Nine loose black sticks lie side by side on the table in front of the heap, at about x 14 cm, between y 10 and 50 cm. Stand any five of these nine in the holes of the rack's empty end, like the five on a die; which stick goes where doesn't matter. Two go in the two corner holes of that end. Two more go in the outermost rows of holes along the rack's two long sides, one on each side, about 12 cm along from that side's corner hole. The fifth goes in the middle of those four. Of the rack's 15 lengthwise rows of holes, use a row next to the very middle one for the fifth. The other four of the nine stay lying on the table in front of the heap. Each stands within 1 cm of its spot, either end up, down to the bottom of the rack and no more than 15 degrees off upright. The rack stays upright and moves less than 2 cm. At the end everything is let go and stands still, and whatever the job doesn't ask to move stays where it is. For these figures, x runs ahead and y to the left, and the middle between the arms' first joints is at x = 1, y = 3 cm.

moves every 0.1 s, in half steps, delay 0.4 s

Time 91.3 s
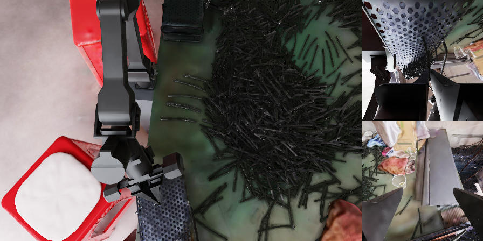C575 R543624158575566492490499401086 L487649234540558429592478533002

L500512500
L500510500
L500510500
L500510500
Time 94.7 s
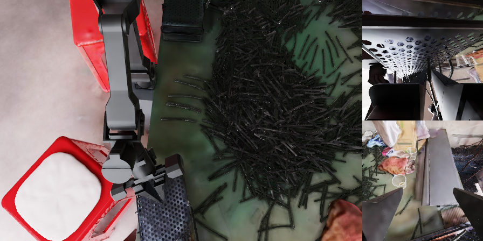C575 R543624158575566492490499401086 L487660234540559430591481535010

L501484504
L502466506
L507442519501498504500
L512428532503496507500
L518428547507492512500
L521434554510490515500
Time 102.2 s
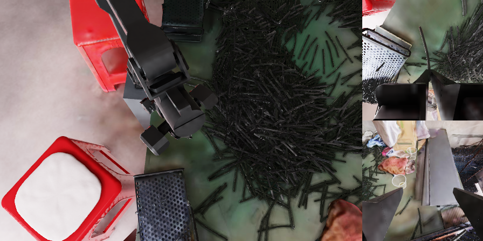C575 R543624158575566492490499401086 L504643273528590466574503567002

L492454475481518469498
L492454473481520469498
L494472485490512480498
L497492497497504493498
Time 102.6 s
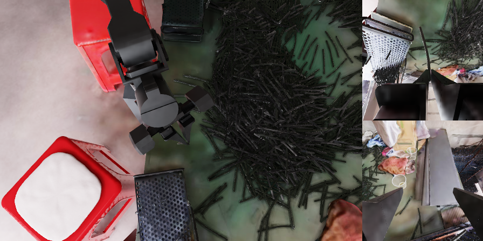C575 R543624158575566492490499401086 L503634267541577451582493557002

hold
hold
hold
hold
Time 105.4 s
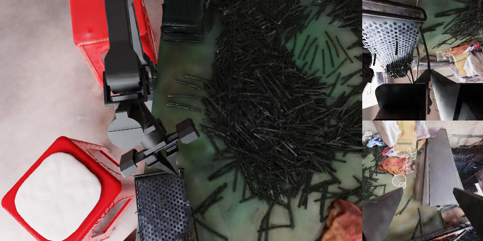C575 R543624158575566492490499401086 L497640251548559435587479545002

L500512500
L500510500
L500510500
L500510500
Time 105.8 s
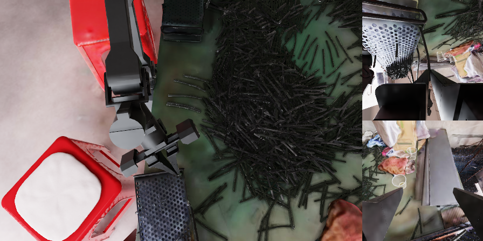C575 R543624158575566492490499401086 L498642251548559435587478544002

L500512500
L500512500
L500510500
L500510500
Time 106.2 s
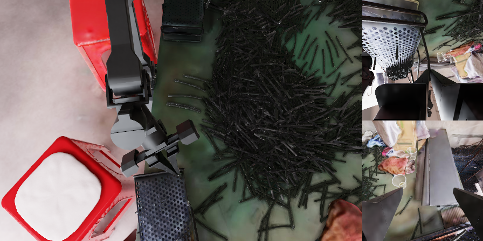C575 R543624158575566492490499401086 L498644251548559435587478544002

L500510500
L500510500
L501510502
L501510502
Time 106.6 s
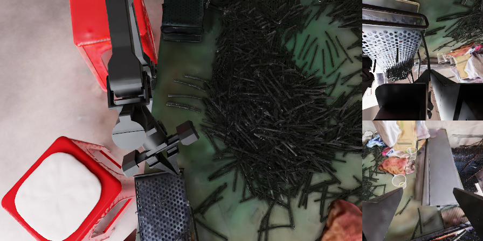C575 R543624158575566492490499401086 L498645251548559435587478544002

L500510500
L498510501
L500510500
L500512500
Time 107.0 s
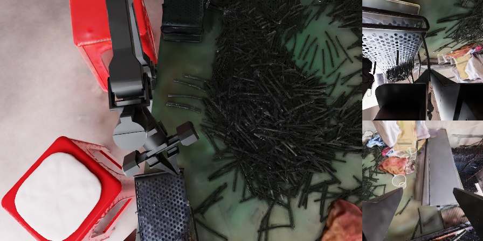C575 R543624158575566492490499401086 L498647251548559435587478544002

L500510500
L500508500
L500510500500498500498
L500510500
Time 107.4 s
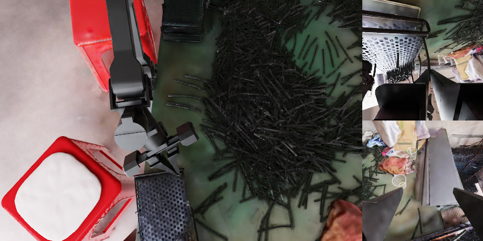C575 R543624158575566492490499401086 L498649251548559435587478544002

L500512500
L501510502
L501510502
L501510502
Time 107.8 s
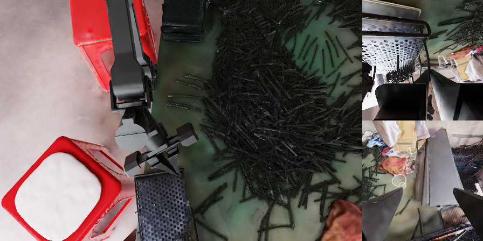C575 R543624158575566492490499401086 L498651251548559435587478545002

L500510500
L500512500
L500512500501500502498
L500510500
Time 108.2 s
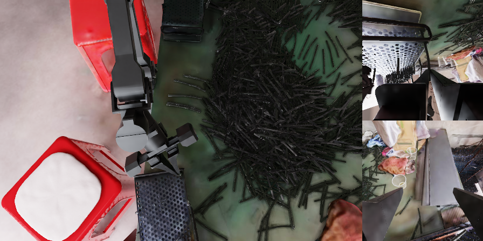C575 R543624158575566492490499401086 L498652251549559435587478545002

L500510500
L500508500
L500508500
L503510501498498501498
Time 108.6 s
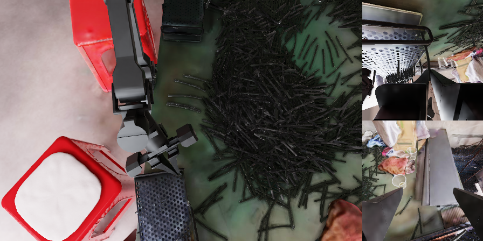C575 R543624158575566492490499401086 L498654251548559435587479545002

L500510500
L500512500
L501510502501498502498
L501512502
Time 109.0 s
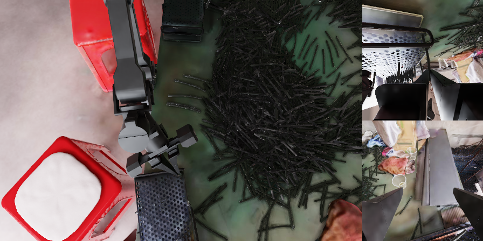C575 R543624158575566492490499401086 L498656251548559435587479545002

L500510500
L500510500500500500498
L502510499499498503498
L503512501
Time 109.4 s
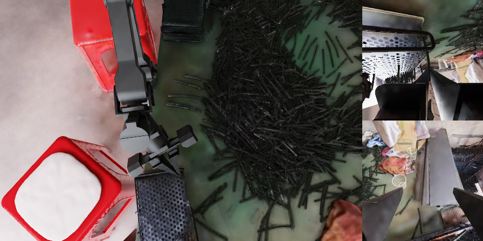C575 R543624158575566492490499401086 L498658251548559435586480546002

L501510502
L501508502
L500504500
hold
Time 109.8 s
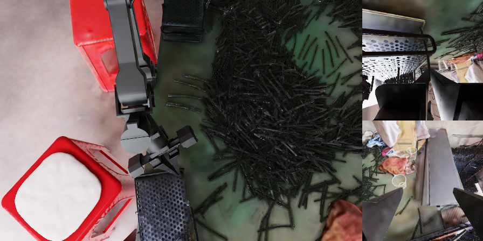C575 R543624158575566492490499401086 L498659251548559435586481547002

hold
hold
L501502502500500500514
L501502502500500500510
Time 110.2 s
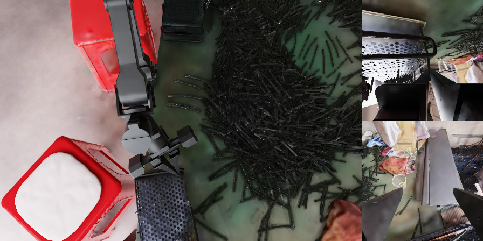C575 R543624158575566492490499401086 L498660251548559435586482548002

L500502500500500500508
L500500500500500500495
hold
hold
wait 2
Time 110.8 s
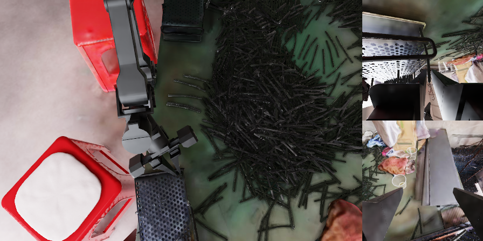C575 R543624158575566492490499401086 L498661251548559436586482548009

L501482502
L501460504
L506434521502496506500
L510422537507492512500
L515422554512490519518
L519430565513488521518
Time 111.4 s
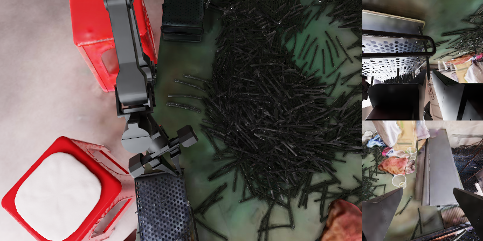C575 R543624158575566492490499401086 L498658252548559435586482548010

L511462543508492514507
L503488514
hold
hold
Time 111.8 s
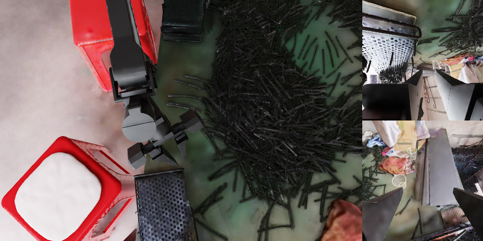C575 R543624158575566492490499401086 L501644259546567442584487552025

L505508502504498500500
L520528512515492505500
L541554527527484513500
L556578545537476524500
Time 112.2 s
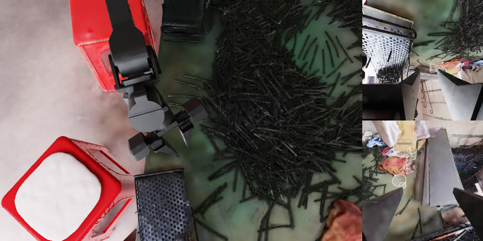C575 R543624158575566492490499401086 L502640263545570444584489554029

L562596564545470534500
L562602585551464542500
L554604604550458551500
L537598616547454559500
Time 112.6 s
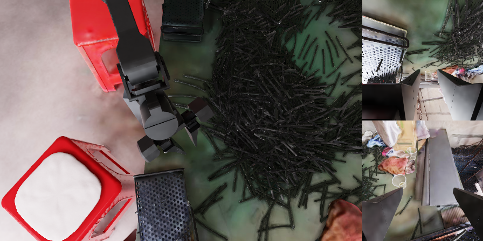C575 R543624158575566492490499401086 L507648267544579458580487559029

L518588622541452566500
L499572617532452569500
L485556605524452566500
L478540586517456560500
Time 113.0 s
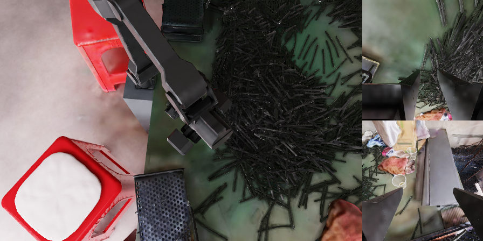C575 R543624158575566492490499401086 L518668285522598497566488574029

L477528567512462551500
L480518549505470539500
L487508527502482523500
L495502509501492508500
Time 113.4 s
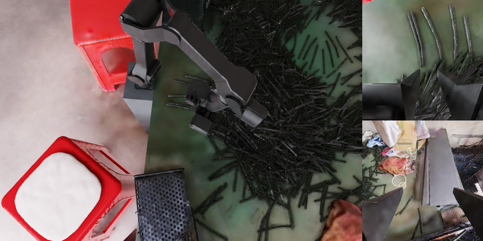C575 R543624158575566492490499401086 L518681307474595517542495591029

hold
hold
hold
hold
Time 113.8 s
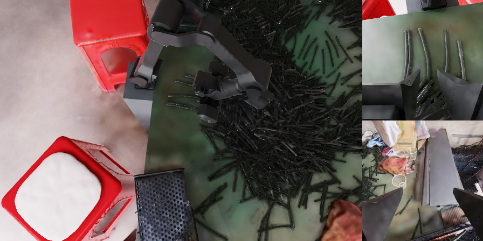C575 R543624158575566492490499401086 L514684316450585514526500597029

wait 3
L501504502500498500491
L503506503500498500491
L505508502
L504508500500496500500
L503508501
L500510500
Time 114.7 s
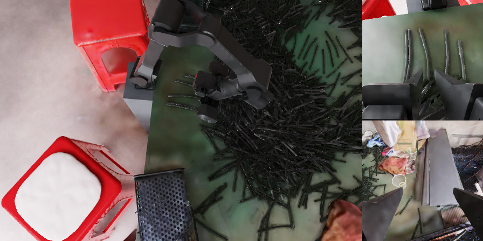C575 R543624158575566492490499401086 L514685316450585513525500597019

L500510500
L498510501
L500508500
L500508500
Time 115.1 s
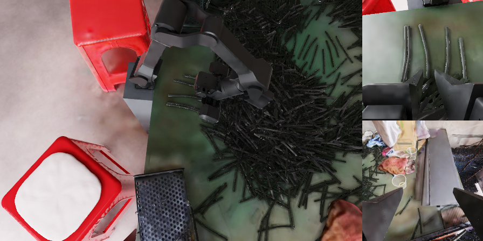C575 R543624158575566492490499401086 L515686316449585512523500597019

L500510500
L498510501
L500500500
L500500500
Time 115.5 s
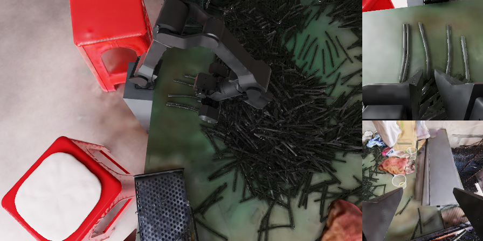C575 R543624158575566492490499401086 L515688316449585512523500597019

L500500500
L502498499
L501498502
hold
hold
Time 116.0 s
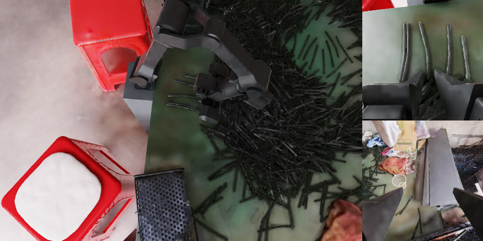C575 R543624158575566492490499401086 L515688316449585512523500597019

L500500500499500498480
L500500500499500498480
L500500500500500500494
hold
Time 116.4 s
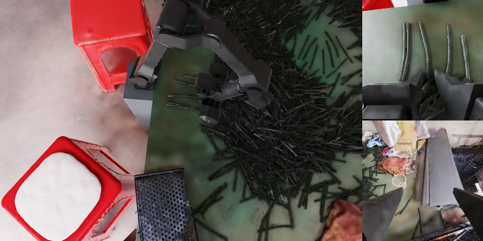C575 R543624158575566492490499401086 L515688316449585512523500597019

hold
hold
hold
L494480491499502498498
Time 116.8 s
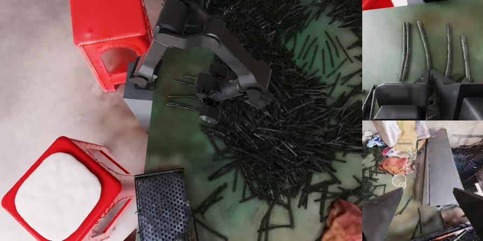C575 R543624158575566492490499401086 L515688316450586512523500597002

L490462485499502496498
L483450474489510487499
L480448467480516478498
L477450464479520474499
L477454464478520472498
L477454464478520472499
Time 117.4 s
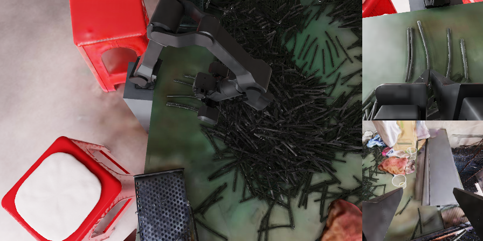C575 R543624158575566492490499401086 L514683314452587512524500597002

L477456464478518472498
L477456464479518474498
L477456464479520474498
L477456464477520475498
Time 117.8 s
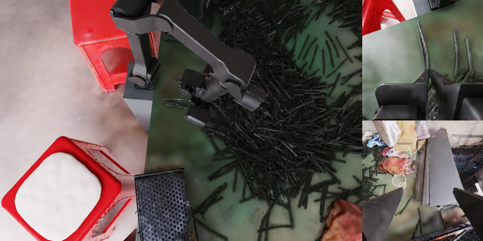C575 R543624158575566492490499401086 L510673307470595504538508592002

L477458464477520475498
L477460464478522476499
L477458464478522476499
L475458465478522476499
